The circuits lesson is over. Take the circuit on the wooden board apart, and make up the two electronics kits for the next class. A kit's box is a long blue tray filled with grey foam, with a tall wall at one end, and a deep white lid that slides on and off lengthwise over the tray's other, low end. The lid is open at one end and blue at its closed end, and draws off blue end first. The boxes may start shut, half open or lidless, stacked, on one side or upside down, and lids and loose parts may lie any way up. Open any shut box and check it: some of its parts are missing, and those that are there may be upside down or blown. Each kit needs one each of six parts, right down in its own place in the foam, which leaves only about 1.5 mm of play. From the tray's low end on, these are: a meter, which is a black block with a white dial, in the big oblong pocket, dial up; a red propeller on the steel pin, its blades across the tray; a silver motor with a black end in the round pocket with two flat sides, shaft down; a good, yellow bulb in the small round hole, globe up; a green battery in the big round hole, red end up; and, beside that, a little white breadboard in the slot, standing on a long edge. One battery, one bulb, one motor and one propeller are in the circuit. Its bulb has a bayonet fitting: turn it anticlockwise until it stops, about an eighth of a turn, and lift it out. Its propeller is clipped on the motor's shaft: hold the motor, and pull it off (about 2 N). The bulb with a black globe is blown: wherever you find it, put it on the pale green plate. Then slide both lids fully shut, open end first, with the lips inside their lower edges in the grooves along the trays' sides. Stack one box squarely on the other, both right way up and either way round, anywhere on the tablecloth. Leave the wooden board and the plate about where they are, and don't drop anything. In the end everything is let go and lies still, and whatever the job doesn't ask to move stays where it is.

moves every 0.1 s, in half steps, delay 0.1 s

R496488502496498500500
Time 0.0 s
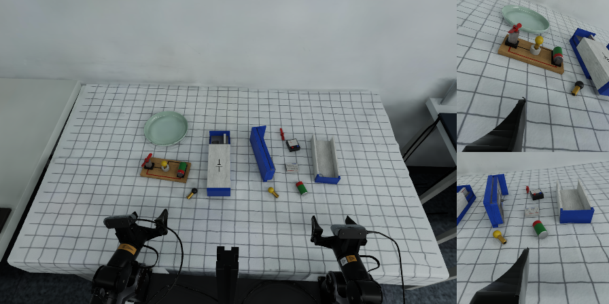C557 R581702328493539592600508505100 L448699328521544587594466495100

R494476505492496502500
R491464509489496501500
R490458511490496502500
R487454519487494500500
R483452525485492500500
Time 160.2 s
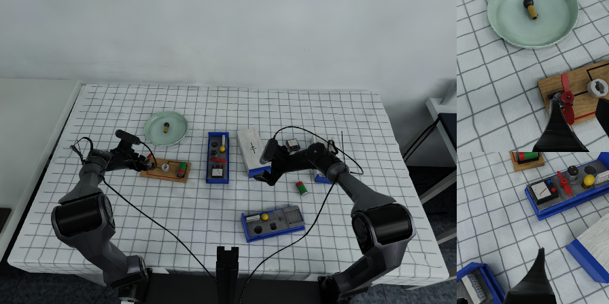C557 R530702366439575524539502592070 L432705381527581552590497457040

R575482461507530506500
R574484459507530506500
R576486459507532506500
R572488460506530504500
R574488459506530504500
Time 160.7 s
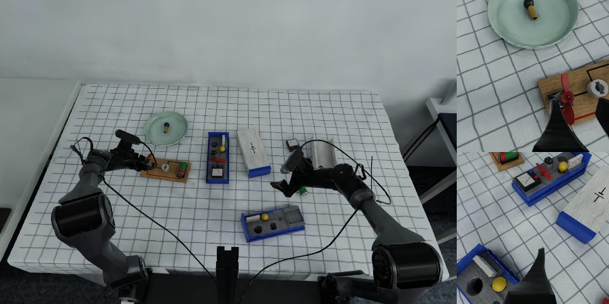C557 R545698357442571540559502581070 L432705381527581552590497457040

R575488457506532504500
R570490457505530506500
R566492456503528507500
R556492459503524505500
R546492461503520505500
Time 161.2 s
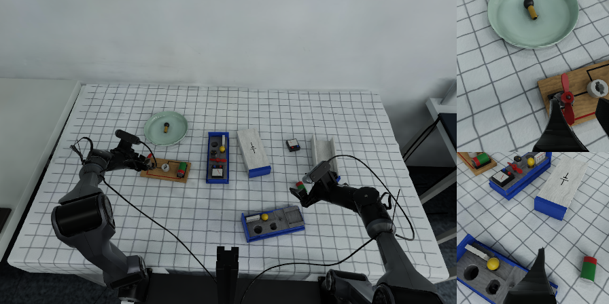C557 R559695351450568554574501567070 L432705381527581552590497457040

R538494467500518504500
R525500473499512503500
R520500477499510503500
R519502478499508503500
R519502480498508501500
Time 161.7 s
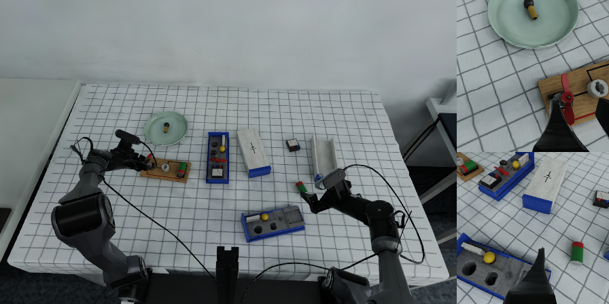C557 R566693347455565561581501559070 L432705381527581552590497457040

R516504482498506501500
R514504483498506501500
R514504483498506501500
R514504483
R509504485500502500500
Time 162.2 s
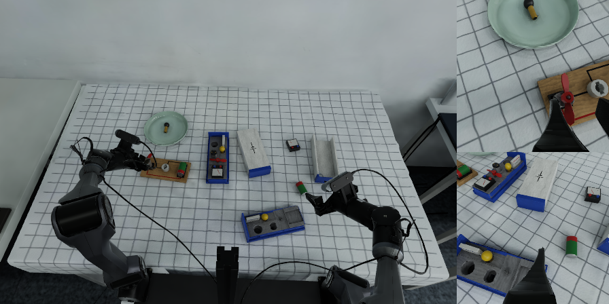C557 R570692345457564564584503554070 L432705381527581552590497457040

R503506488
R499506489
R498506492
R499506494
R499506494
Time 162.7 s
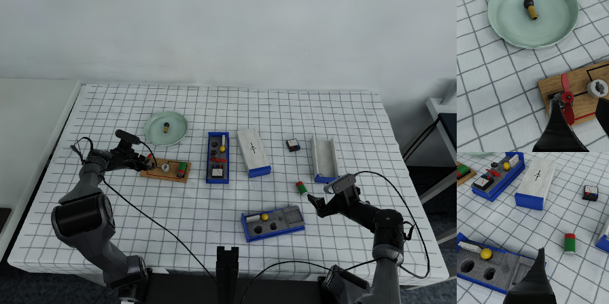C557 R571692344458564564585503553070 L432705381527581552590497457040

R498504496
hold
hold
hold
L503510505499496503500
L506518513500492504500
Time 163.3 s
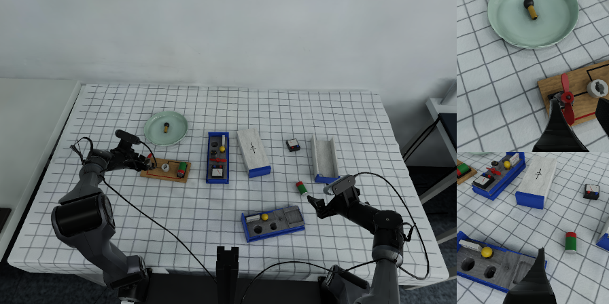C557 R571693343457564564585503553070 L432705381527581553590497457040

L505518511499492503500
L503524507
L504532505
L504536505
L503532503
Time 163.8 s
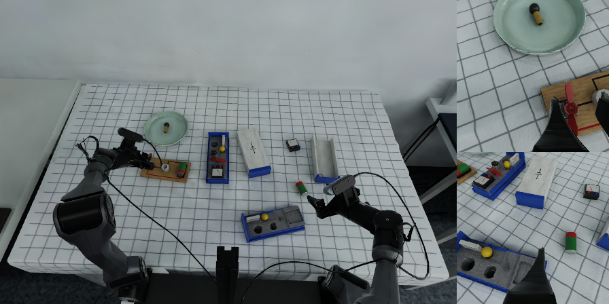C557 R571693343457564564585503553070 L433706384524580555592500461040

L503530503
L503530503
L504530505
L503526503
L502520499
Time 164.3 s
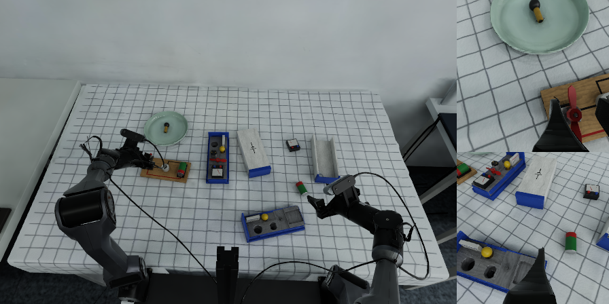C557 R571693343457564564585503553070 L434709386524580555592499462040

L501516497496502502494
L501516497496502502494
L501516497496502502488
L498516496496502502488
L498512496498502501488
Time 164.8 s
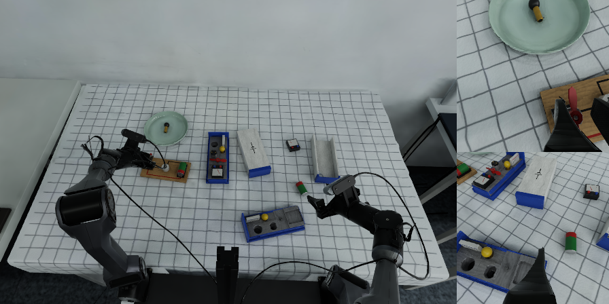C557 R571693343457564564585503553070 L434710386524581554592499462027

L498508496498502501488
L499506498498500501488
L499504498499500498491
L499504498500500500493
L500504496497500499494
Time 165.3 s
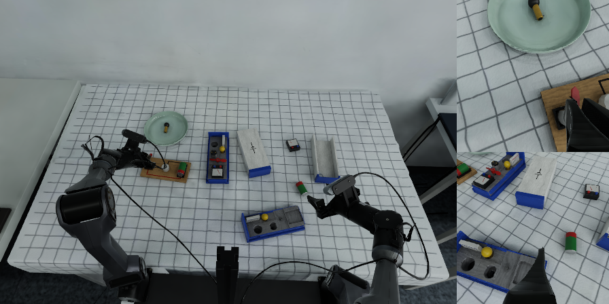C557 R571693343457564564585503553070 L434711386524580554592499461003

L502506495
L502504495
L500504496
L501504497
L499504498
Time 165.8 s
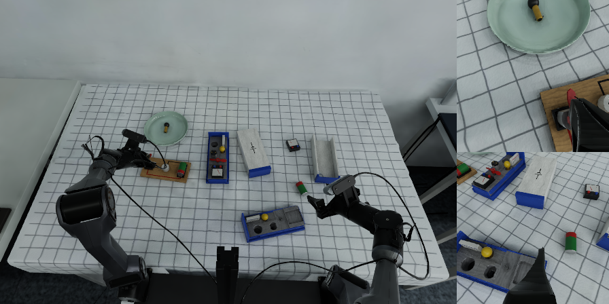C557 R571693343457564564585503553070 L434711386524581554592499461000

L499504498
hold
hold
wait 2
L499502498500500500539
L499502498500500500539
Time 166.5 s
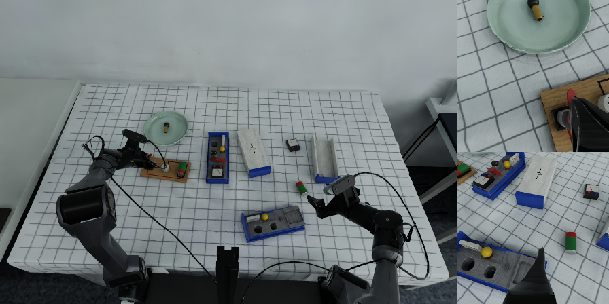C557 R571693343457564564585503553070 L434711386524581554592499461006

L501502497500500500526
L499500498500500500507
hold
hold
L498486490
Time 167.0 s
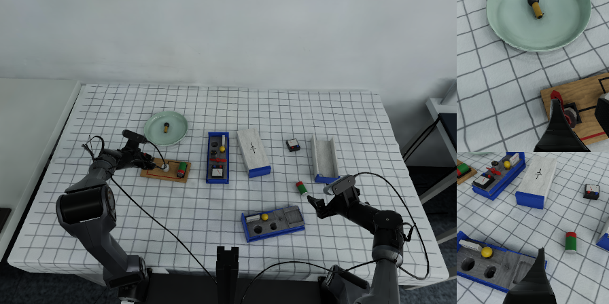C557 R571693343457564564585503553070 L434711386524581553592499461038

L493472481
L481460469499498503500
L470448463500494504500
L446450470501484513500
L428458478502474519500
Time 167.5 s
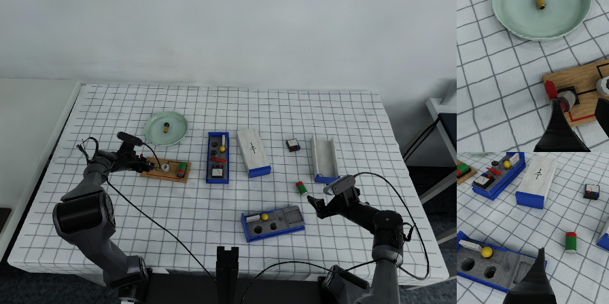C557 R571693343457564564585503553070 L429707380519583552593501463038

L441470487503478516500
L434468495509476520500
L422462498513472523500
L434462504514474520500
L428456507516474521500
